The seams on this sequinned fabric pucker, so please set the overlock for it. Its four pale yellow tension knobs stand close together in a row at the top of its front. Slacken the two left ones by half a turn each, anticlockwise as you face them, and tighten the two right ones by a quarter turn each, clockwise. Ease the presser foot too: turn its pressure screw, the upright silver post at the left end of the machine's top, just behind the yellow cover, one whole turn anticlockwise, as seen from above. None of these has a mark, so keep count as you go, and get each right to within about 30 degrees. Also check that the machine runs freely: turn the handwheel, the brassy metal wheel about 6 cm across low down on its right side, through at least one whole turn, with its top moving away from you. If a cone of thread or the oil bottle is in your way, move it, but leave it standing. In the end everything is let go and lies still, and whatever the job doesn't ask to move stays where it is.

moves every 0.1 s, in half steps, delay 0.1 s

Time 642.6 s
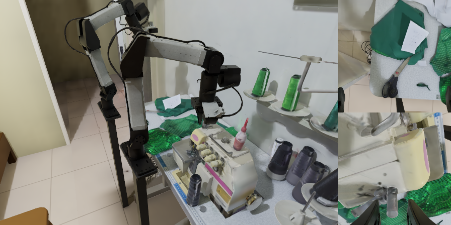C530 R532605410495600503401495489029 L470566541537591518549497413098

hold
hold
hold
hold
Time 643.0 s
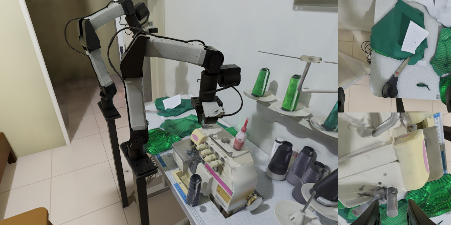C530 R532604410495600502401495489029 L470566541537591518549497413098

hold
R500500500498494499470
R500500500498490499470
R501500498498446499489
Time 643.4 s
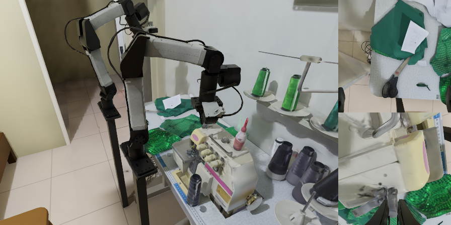C530 R532604409495600502401495489011 L470566541537591518549497413098

R499500497498404499490
R499500497499370497490
R499500497499354497490
R499500497499346497490
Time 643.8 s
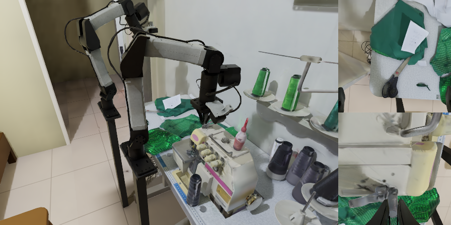C530 R533604409496600500413496450011 L470566541537591518549497413098

R497500497499340497490
R497500497498338499490
R497500497498336499490
R497500497498336499490
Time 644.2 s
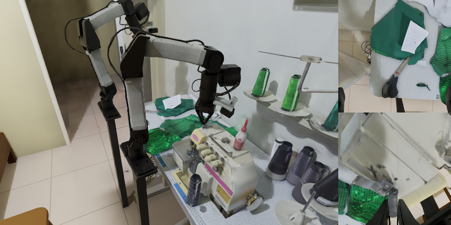C530 R535604409498600498470498405011 L470566541537591518549497413098

R497500497498336499490
R497500497498336499490
R497500497496336499490
R497500497496336499490
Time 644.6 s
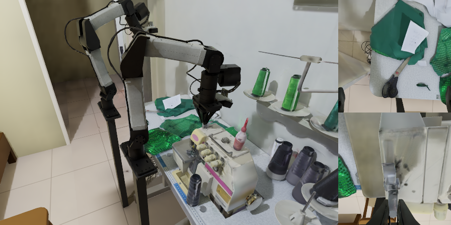C530 R536604410502600499545498411011 L470566541537591518549497413098

R498500495496336499490
R498500495497336497490
R498500493497336497490
R498500495496380499490
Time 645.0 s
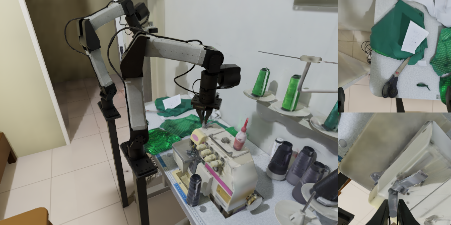C530 R536604412504600502597497476011 L470566541537591518549497413098

R498500495498424499490
R500500494498460499490
R500500494498480499490
R500500494498490499490
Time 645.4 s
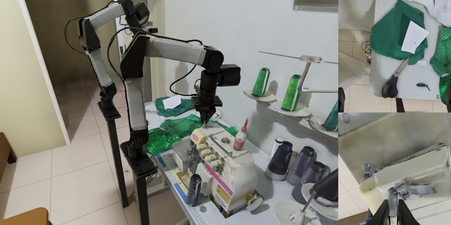C530 R536604412504600503600496505011 L470566541537591518549497413098

R500500494498494499490
R500500494
R499500496
R499500496
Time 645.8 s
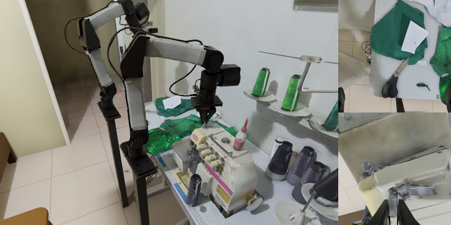C530 R536604412504600503599496510011 L470566541537591518549497413098

R499500496
R499500496
R499500496
R499500496
R499500496497502501525
R499500496497502501525
R499500497500502500519
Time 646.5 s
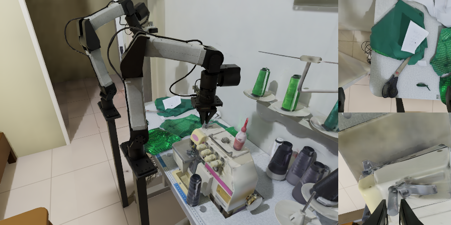C530 R536604411505600500599495510024 L470566541537591518549497413098

R497502514506500502500
R498504518508498503500
R498504518508498503500
R498500516508500501500
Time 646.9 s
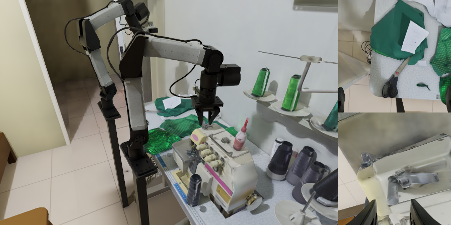C530 R536604409505600498599495509034 L470566541537591518549497413098

R497494514507500498500
R499478510505500491500
R499464508506500483500
R497448497508504477500
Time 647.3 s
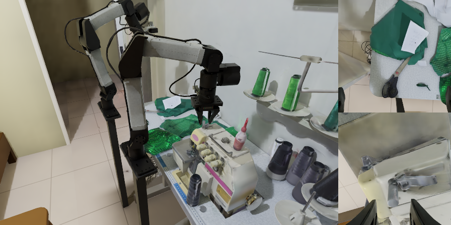C530 R536603410507600500599493508034 L470566541537591518549497413098

R496440488511510474500
R488446462517526476500
R484454437522542478500
R479472410533560484500
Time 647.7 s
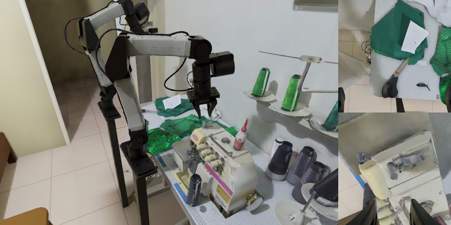C530 R534593406521598504598479499034 L470566541537591518549497413098

R475488396542570489500
R484512388553572493500
R497522389560568491500
R513532390567562490500
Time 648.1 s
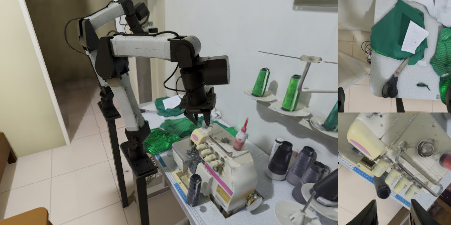C530 R529589383532594510585476453034 L470566541537591518549497413098

R524538390570558486500
R538538391567552483500
R549534390562550479500
R562540395559540478500
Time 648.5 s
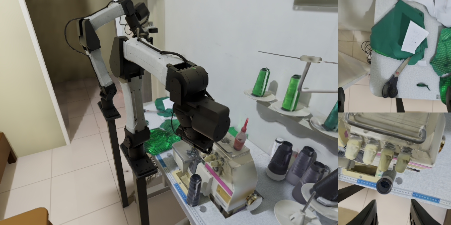C530 R529598361540588528560498420034 L470566541537591518549497413098

R570550397556534479500
R577564406552524480500
R579574413550518479500
R580584435541506474500
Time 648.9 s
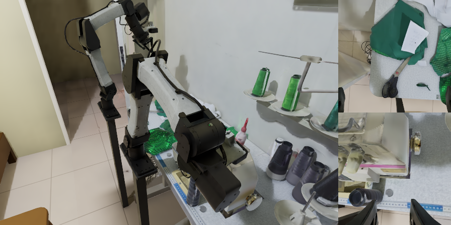C530 R539610341551574544544521413034 L470566541537591518549497413098

R576592452534496470500
R571600485524484462500
R571604502516476455500
R568598517512474449500
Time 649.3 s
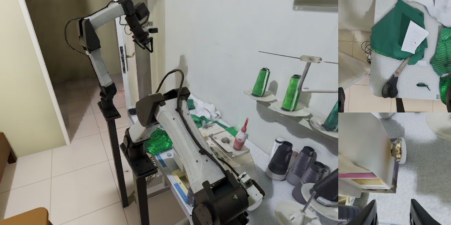C530 R548627335558560556550528418034 L470566541537591518549497413098

R570592529508476448500
R564574535509482450500
R556556532509490456500
R545536522508496465500
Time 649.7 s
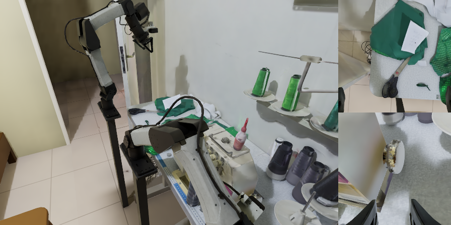C530 R556639339561547564562522425034 L470566541537591518549497413098

R535524516507500473500
R524516510507500481500
R516512510507500487500
R511514510507500492500
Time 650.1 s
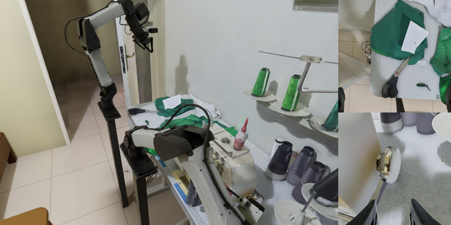C530 R560642340565539565565515426034 L470566541537591518549497413098

R506514513508500494500
R505516515508500496500
R505516515508500496500
R504514514507500498500
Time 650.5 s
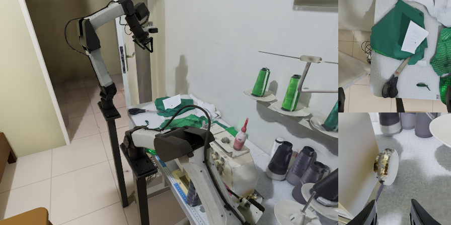C530 R560642340566537565565514426034 L470566541537591518549497413098

R503510510
R501504504
hold
hold
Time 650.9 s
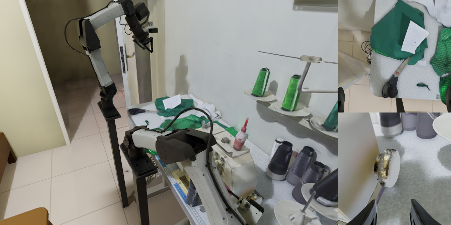C530 R561643341566535566566515426034 L470566541537591518549497413098

R497502501
R497502501
hold
hold
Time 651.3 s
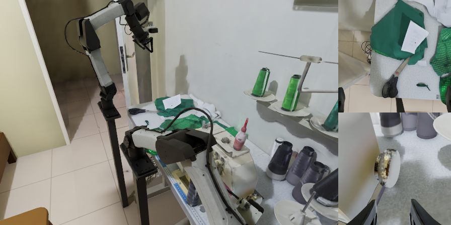C530 R561643341567535566566515426034 L470566541537591518549497413098

hold
R501502504
R501504509503500499500
R505508521505500493500
R513508530504500489500
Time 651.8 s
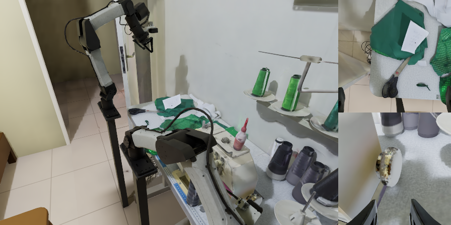C530 R561644342567534566565516426034 L470566541537591518549497413098

R519512543505500485500
R523510542504500482500
R523502525502500484500
R523498514500502483500
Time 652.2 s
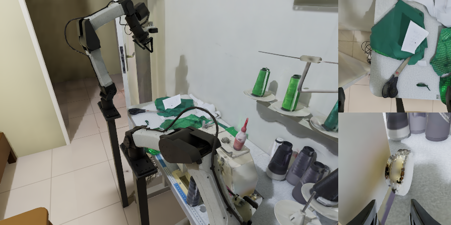C530 R562647349567528568567517427034 L470566541537591518549497413098

R523498508501502485500
R519502513502502488500
R516502510501500492500
R516504510502500494500
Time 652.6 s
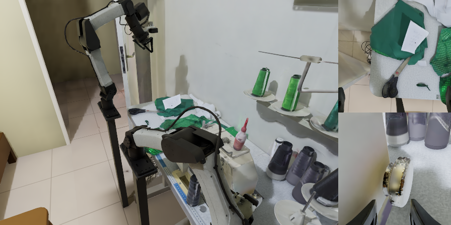C530 R565647352569523568568512427034 L470566541537591518549497413098

R516504508502500494500
R518504508504502495500
R514504507
R513504507
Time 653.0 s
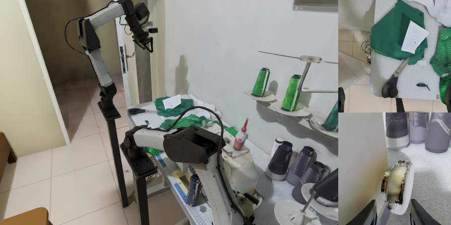C530 R566648353570521568568511427034 L470566541537591518549497413098

R512502502503502497500
R510500501
R508498501
R506500502
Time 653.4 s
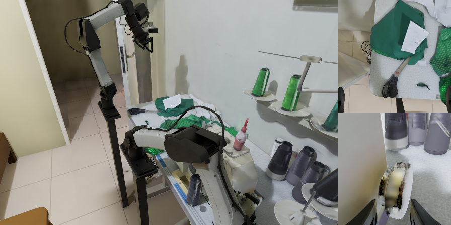C530 R568648353571520568568510427034 L470566541537591518549497413098

R503500503
R503500503
R503500503
hold
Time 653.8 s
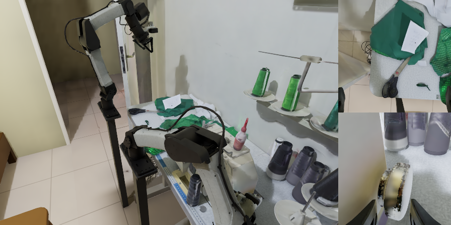C530 R568648353571519568567510427034 L470566541537591518549497413098

hold
hold
hold
hold
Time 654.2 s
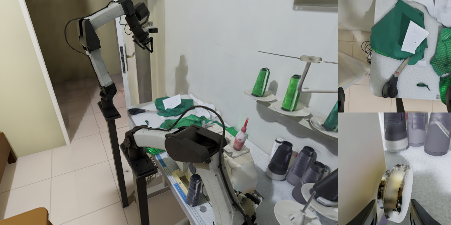C530 R568648354571519568567511427034 L470566541537591518549497413098

R501502498500500500473
R499502497500500500473
R503496499488500523486
R503492497476498545485
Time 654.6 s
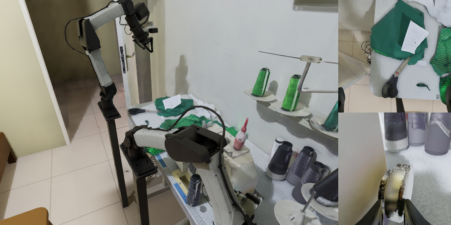C530 R568648354571519568567512427023 L470566541537591518549497413098

R508486501456498582485
R512480502442498611490
R516482503436500624490
R516486502434502621490
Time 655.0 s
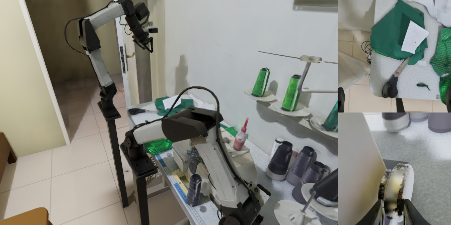C530 R569646354556553563563523425022 L470566541537591518549497413098

R515490501445502597490
R510496501455504573490
R504500499473502541490
R503502497485502520490
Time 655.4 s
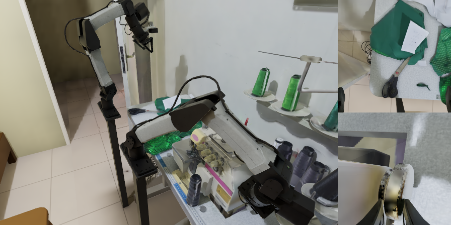C530 R572644355520586546549532419021 L470566541537591518549497413098

R502504494491500507490
R502504494492500504490
R502504494492500504490
R502504494492500504490
